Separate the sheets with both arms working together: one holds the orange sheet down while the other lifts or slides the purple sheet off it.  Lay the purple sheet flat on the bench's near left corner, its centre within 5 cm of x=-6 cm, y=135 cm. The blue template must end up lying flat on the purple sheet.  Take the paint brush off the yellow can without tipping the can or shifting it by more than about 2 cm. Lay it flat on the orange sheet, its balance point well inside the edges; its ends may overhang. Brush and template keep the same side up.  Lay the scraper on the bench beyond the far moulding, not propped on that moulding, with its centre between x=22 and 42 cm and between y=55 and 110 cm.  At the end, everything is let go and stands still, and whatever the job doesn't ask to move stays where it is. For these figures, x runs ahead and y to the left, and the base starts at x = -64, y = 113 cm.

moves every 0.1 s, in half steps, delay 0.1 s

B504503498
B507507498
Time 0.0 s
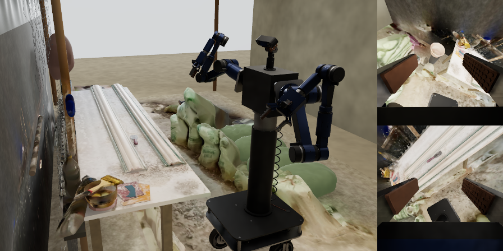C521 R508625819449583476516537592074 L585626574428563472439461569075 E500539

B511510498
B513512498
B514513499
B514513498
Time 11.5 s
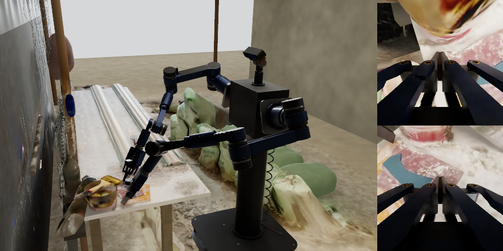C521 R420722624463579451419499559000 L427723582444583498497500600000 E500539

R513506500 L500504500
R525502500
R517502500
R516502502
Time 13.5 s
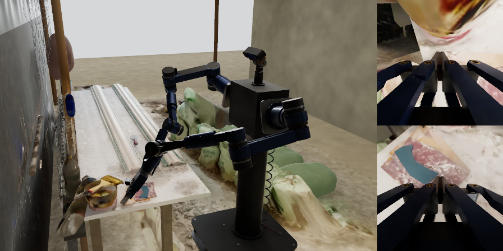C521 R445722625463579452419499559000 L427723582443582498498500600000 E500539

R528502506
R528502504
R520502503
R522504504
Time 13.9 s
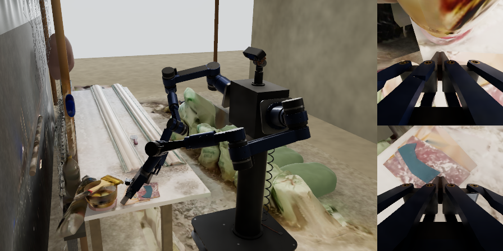C521 R451722625463579452419499559000 L427723582443582498498500600000 E500539

R526504505
R528502506501500498500
R528502506
R528502504
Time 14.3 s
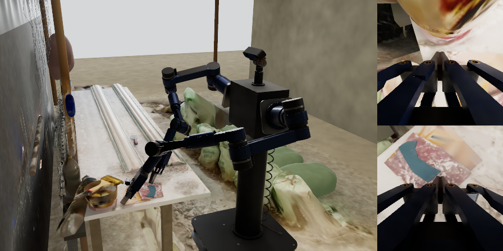C521 R456723626464580452419499559000 L427723582443582498498500600000 E500539

R528502504
R522504504
R520502503503500499500
R525502507
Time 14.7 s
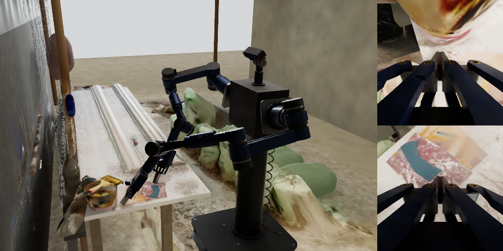C521 R461723627464580453419498559000 L427723582443582498498500600000 E500539

R530502506
R528504506
R528504506
R528502506
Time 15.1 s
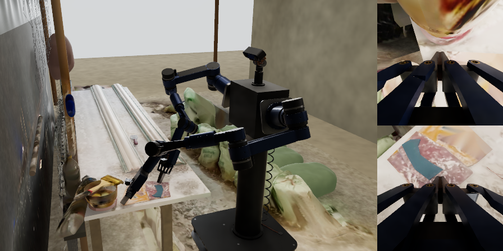C521 R467723628464580453419498559000 L427723582443582498498500600000 E500539

R521502505
R521504505
R527504507
R529502508501500498500
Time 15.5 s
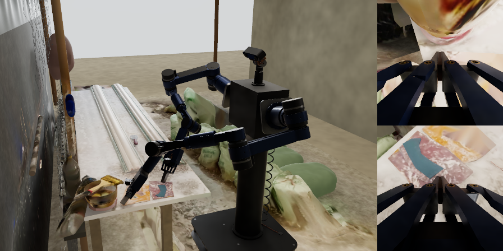C521 R472723629464580453419499559000 L427723582443582498498500600000 E500539

R527502507
R527502507
R529504508
R521504507503500499500
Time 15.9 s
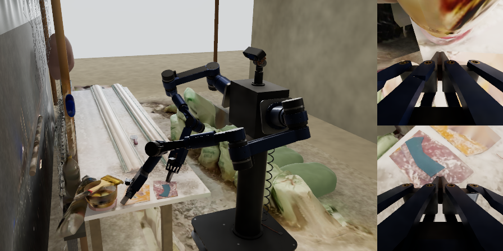C521 R478723631464581453419499559000 L427723582443582498498500600000 E500539

R521502507
R525502509
R528502510
R528502510
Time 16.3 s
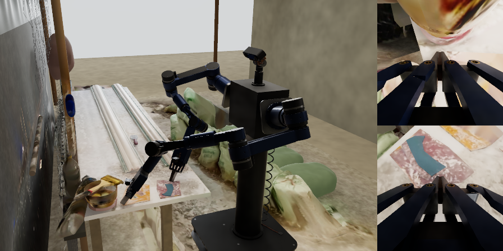C521 R483723633464581454419498559000 L427723582443582498498500600000 E500539

R528502510
R526502509
R519502507
R519504507501500498500
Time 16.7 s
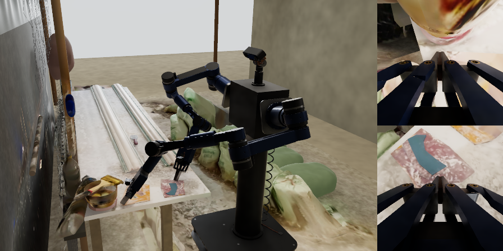C521 R488723634464581454419498559000 L427723582443582498498500600000 E500539

R520502509
R520502509
R516504508
R516504508
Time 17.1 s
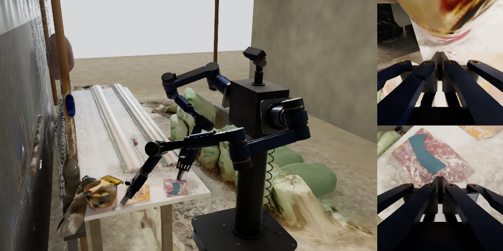C521 R491723636465581454419499559000 L427723582443582498498500600000 E500539

R514502507
R513502505
R513502505501500498500
R511502506
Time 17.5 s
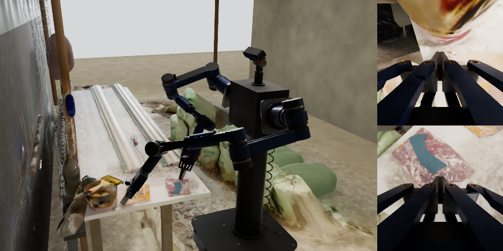C521 R494723637465582454419499559000 L427723582443582498498500600000 E500539

R509502505
R509502503
R508502503
R507504505
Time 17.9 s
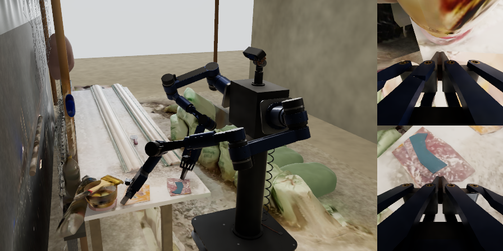C521 R496723638465582454419499559000 L427723582443582498498500600000 E500539

R507504505
R508502503
R506502502
R505502504
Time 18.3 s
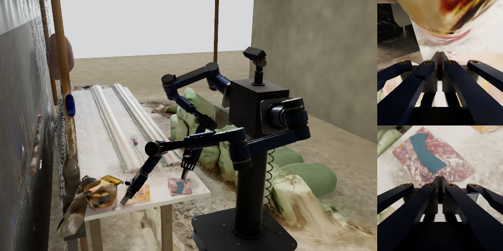C521 R497723638465582454419499559000 L427723582443582498498500600000 E500539

R505502504
R505504504
R505502504
R506502502
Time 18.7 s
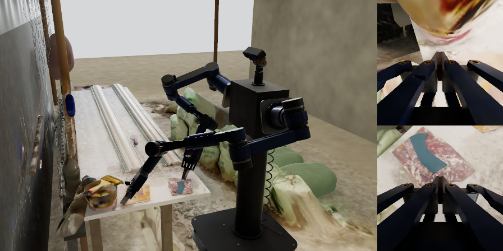C521 R498723639465582454419499559000 L427723582443582498498500600000 E500539

R506502502
R505502504503500499500
R505504504
R506502502
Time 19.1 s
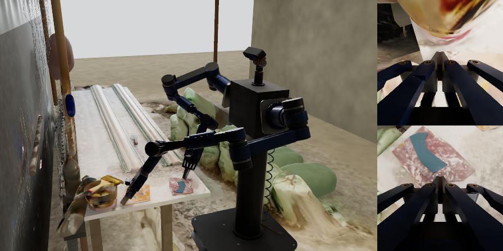C521 R498723639465582455419499559000 L427723582443582498498500600000 E500539

R506502502
R504502501
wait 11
R499494502 L502498501
R501488503 L502492501
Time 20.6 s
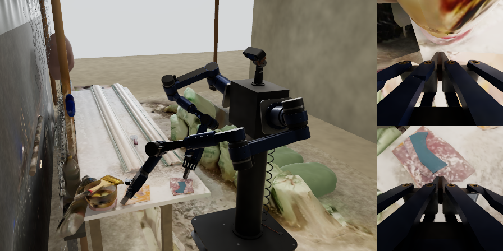C521 R500723640466583455419499559000 L427723582443582498498501600000 E500539

R486452514500518500514 L508478494500496500514
R471420528499536497513 L514466490501492503506
R455422537498546499523 L520454479501488504507
R444440550500554500514 L525444471498482506500
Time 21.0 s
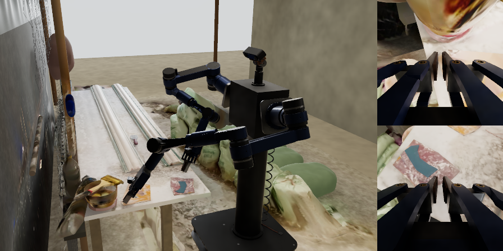C521 R494711646458584465437501577014 L431718580443582495491500600006 E500539

R445464553500556500516 L526440469497480508507
R443480554498556499510 L526442469497482508507
R442492556499556497513 L522446461497480508513
R442498556500558500509 L516448455499478508510
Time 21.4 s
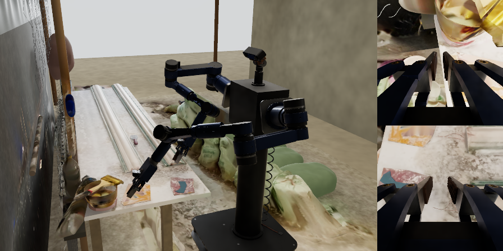C521 R482706659448584485476502597031 L437706572441579484475500597014 E500539

R443500558500558500512 L510452448499478508516
R444500557501556498508 L503458444497476508511
R441500558499558497512 L495466441497476508517
R441500558499558497509 L492470438499476510512
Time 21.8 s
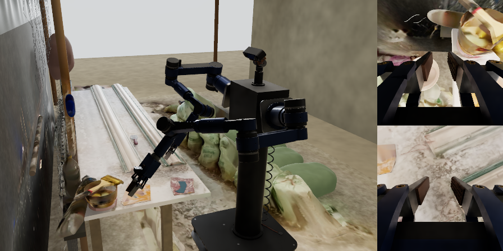C521 R470706672448585510522502598043 L438697560441576472457500590032 E500539

R443500558501558498512 L489476437499476510518
R443500558501560498508 L487478436499476508513
R443502558499558497512 L487478436499476508519
R443500558499558497509 L487478436497476508513
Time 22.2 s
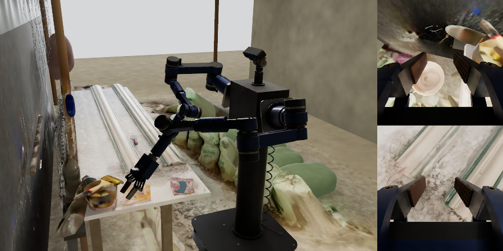C521 R457706685459586531563502578055 L436692545442571460441497580053 E500539

R443500558501560498512 L486480438497476508517
R443502558501560498509 L485482440499478508512
R445506559499558497512 L486490450501484504512
R446510562499556497509 L486500461499488504507
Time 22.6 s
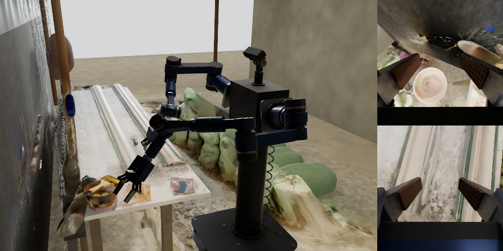C521 R444706698478587545591501542068 L433688532446568450429494570070 E500539

R464522547501534498507 L485508476499494502505
R483532530500514500500 L486512486
R493526519 L492512493
R496516511 L495508496
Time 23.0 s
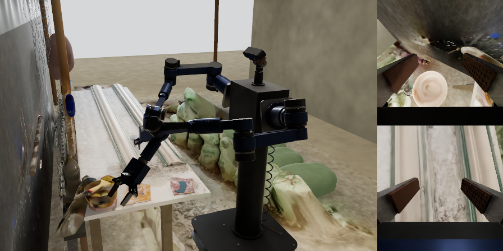C521 R439710706487586549597500526072 L430690528446567448427493568074 E500539

R501508504 L496502499
hold
hold
hold
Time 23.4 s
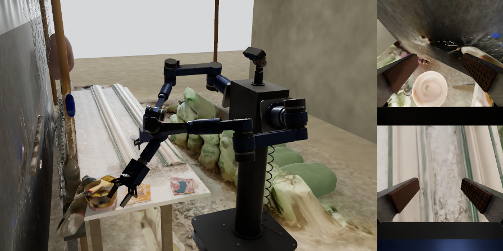C521 R439711707487586549597500526072 L430690528446567448427494568074 E500539

B500496500
B500491500
B500486500
B500482500
B499481500
B499481500
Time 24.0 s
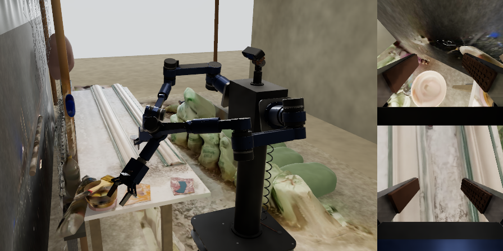C521 R438711710487586549597500526072 L428690531446567448427494568074 E500539

B499481500
B499481500
B499481500
B499481500
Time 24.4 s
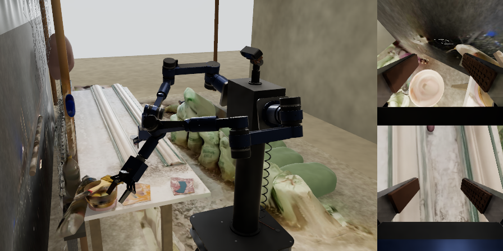C521 R436711715487586549597500526072 L427690536446567448427494568074 E500539

B499481500
B499481500
B499481500
B499481500
